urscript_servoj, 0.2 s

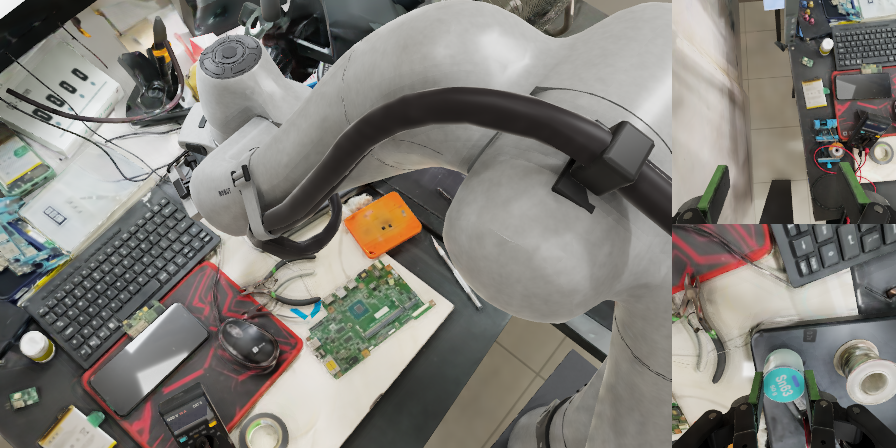R joints 15 19 -11 -128 5 146 -73, 548 -272 69, 0 -1 -100, 97 -25 0, 39. L joints -4 -62 -9 -160 -2 126 -7, 347 236 387, 47 3 -88, 0 -100 -3, 91. Camera 136 -3 958, 31 -32 -89, -72 -70 0
servoj([0.2585, 0.3293, -0.1918, -2.2286, 0.0932, 2.5453, -1.2781]) # right
rq_move(144) # right
servoj([-0.0709, -1.0893, -0.1643, -2.7916, -0.0420, 2.1921, -0.1242]) # left
rq_move(0) # left

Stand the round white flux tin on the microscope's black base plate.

servoj([0.2503, 0.3417, -0.1848, -2.2287, 0.1058, 2.5615, -1.2914]) # right
rq_move(255) # right
